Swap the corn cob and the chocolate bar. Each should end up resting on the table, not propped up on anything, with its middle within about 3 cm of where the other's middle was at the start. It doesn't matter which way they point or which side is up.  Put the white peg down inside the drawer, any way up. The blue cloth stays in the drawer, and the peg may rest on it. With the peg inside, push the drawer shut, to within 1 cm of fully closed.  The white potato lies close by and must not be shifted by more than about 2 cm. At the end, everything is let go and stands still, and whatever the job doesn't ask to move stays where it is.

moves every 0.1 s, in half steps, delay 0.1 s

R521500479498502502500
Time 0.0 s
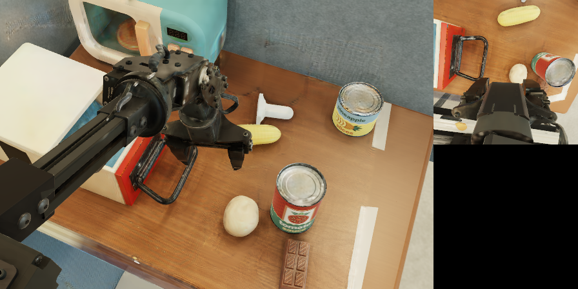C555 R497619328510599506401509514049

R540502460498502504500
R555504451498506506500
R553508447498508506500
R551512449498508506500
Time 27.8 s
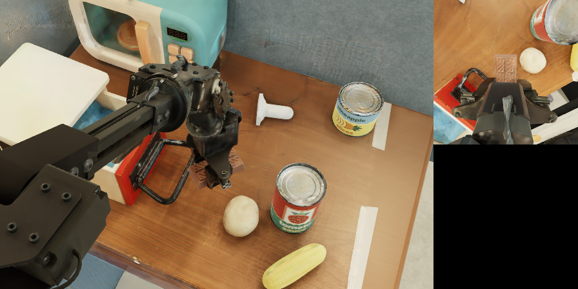C555 R497629332500600503455497589030

R521510553496532500490
R521510553496532500490
R519518553498534500490
R517524551496534500490
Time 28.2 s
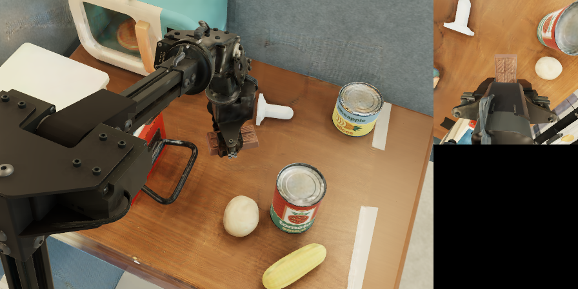C555 R502629344501600504480496598030

R516538543496532502490
R512548537496530500490
R507536520496520500490
R502536508496506500490
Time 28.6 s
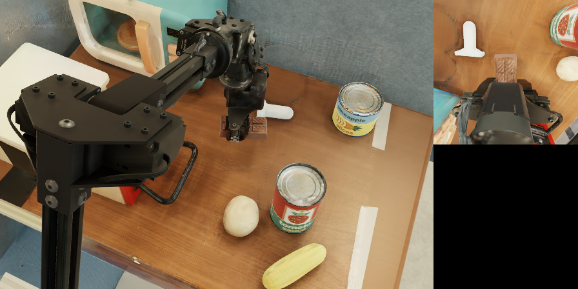C555 R505634352501600503504497600030

R500538504
R498542504
R498536504
R500528504
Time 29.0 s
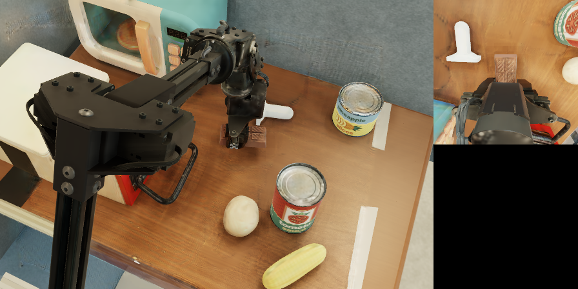C555 R505640352500600500506500600030

R500526502
R500524504
R498526502
R500526502
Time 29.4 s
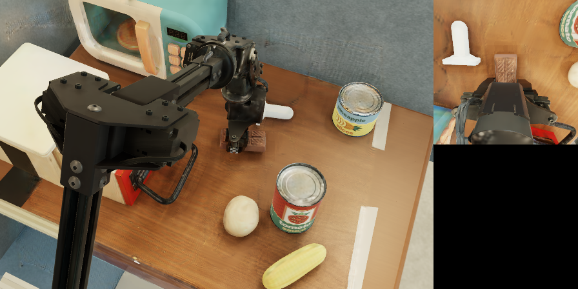C555 R506643353500600500506500600030

R498522504
R498516502500502500520
R498512502500500500520
R500510502500500498516
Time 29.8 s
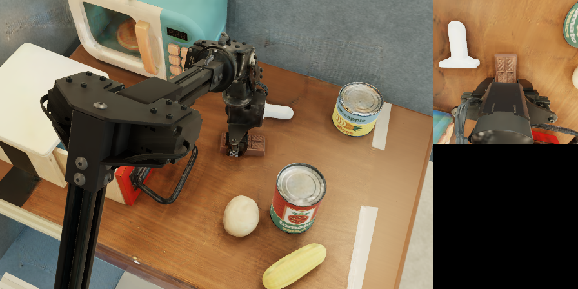C555 R506645353499600500506500600039

R498510502
R500510502
R498508502
R498504500
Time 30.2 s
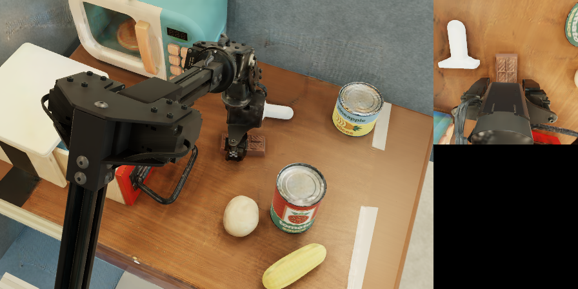C555 R506646353500600500507500600048

hold
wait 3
R500474500
R500448500
R508428506
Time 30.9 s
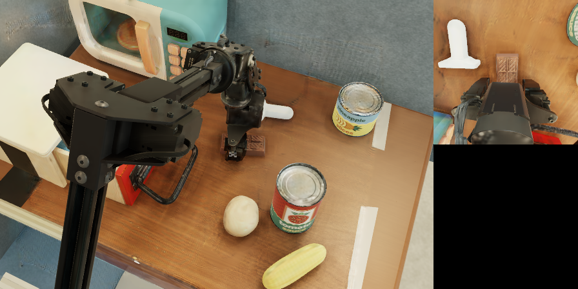C555 R505645353500600500507500600048

R517408513502502500500
R537436528
R550470537502504500500
R550488531500506500500
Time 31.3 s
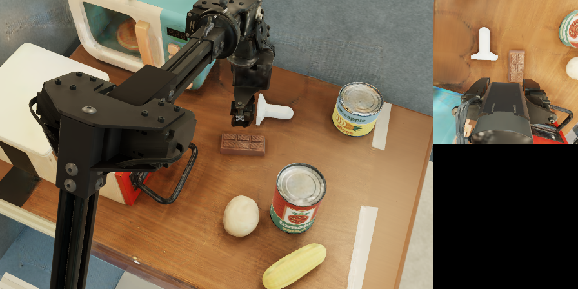C555 R508630359501600503506497600048

R538506510496506502500
R528510508496504502500
R528510510
R526512509498502502500
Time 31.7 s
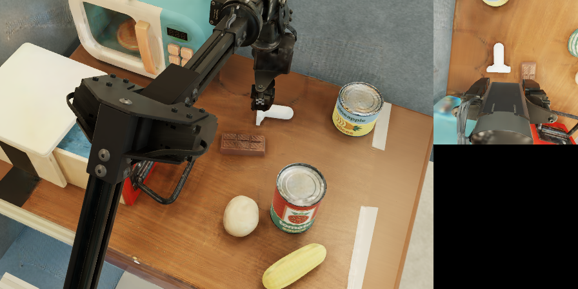C555 R515630364502600504509496600048

R526510505
R520508501496504502500
R518508499496504504500
R518508501
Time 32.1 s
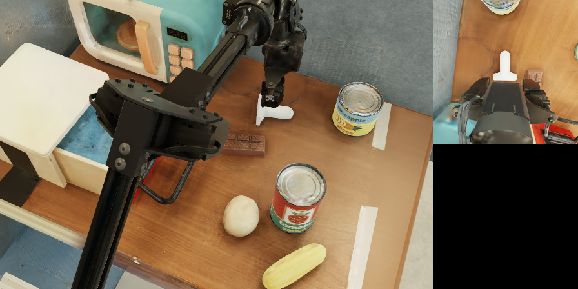C555 R518631367502600503510497599048

R518508501
R518508499
R512504497
R508504492
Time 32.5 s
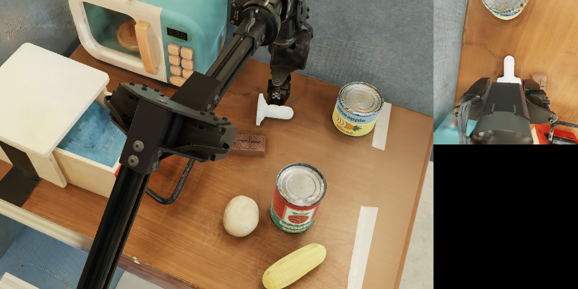C555 R520632369502600503511497599048

R506500492
R506500492
R507500490
R506500492
R506500494
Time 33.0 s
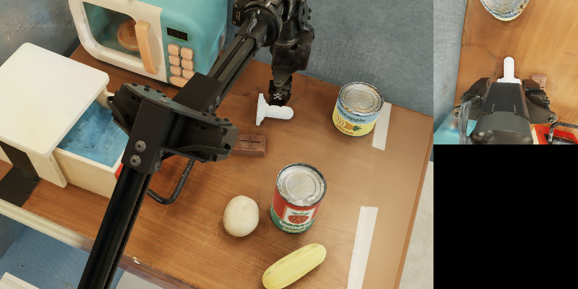C555 R521632368501600502511497599048

hold
hold
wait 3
R500522496500502500491
R502542494500502500491
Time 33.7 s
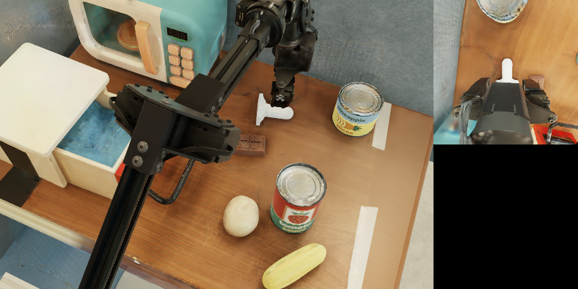C555 R521633368501600502511498599046

R500548494500502500494
R502548494
R500540496
R500532500
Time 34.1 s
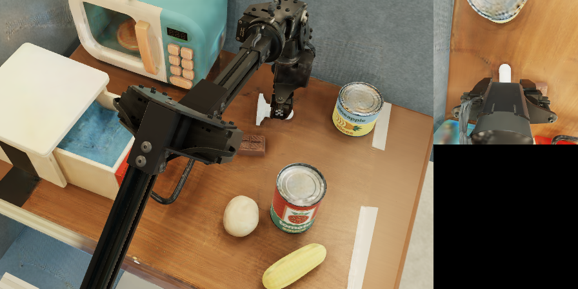C555 R522640367501600501511499599039

R500526500
R500522498
R500514500500500498461
R500508500500500500461
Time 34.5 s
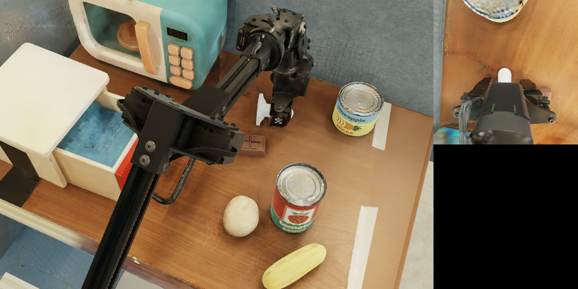C555 R522644367501600501511499599032

R500504500502502500476
R500502502502502498482
R500502502502500500482
R500504500502500500482
R500484502
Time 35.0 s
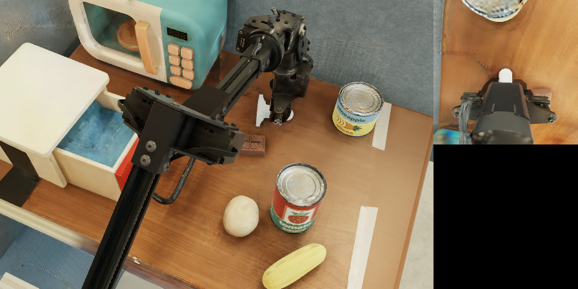C555 R522645367501600501511499599019

R500462502
R498438502
R498424502
R500438506
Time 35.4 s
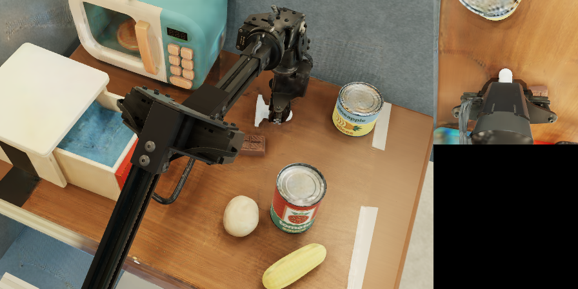C555 R521642366499600498511502599019

R502468506
R500488502
R500490500
R498490500
R498490502
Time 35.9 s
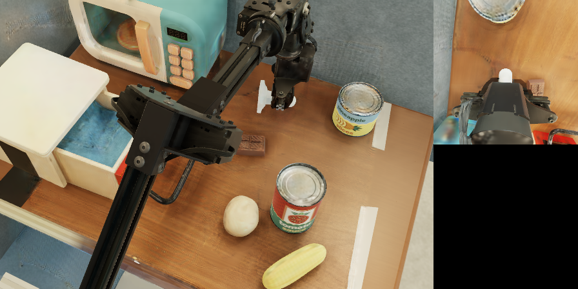C555 R522636367500600500512500599019

R500492502
R500494500
hold
hold
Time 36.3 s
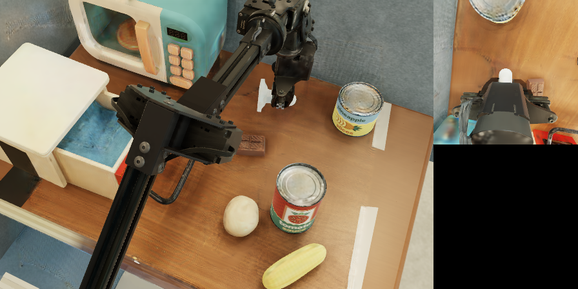C555 R522636367500600501512499599019

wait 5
R500470500500504500490
R498444500500506500490
R474428495502508498490
R449430483502510498490
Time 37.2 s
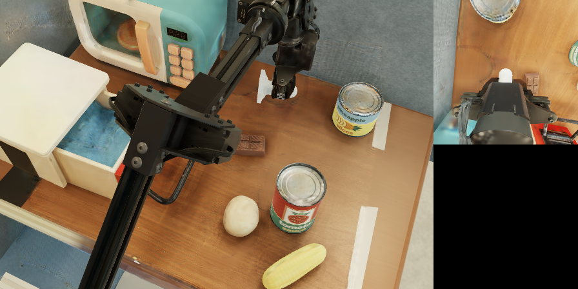C555 R521628366500600500515500599019

R431456478502508498490
R421490480500504500490
R421502482500502500490
R427502480502504500490
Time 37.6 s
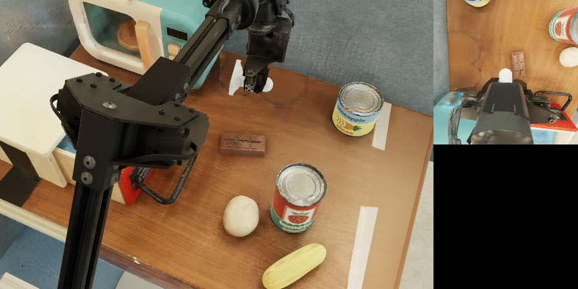C555 R510621360500600499523501597019

R427500480502504500490
R429502480502504500490
R425504480502504500490
R425502478502504500490
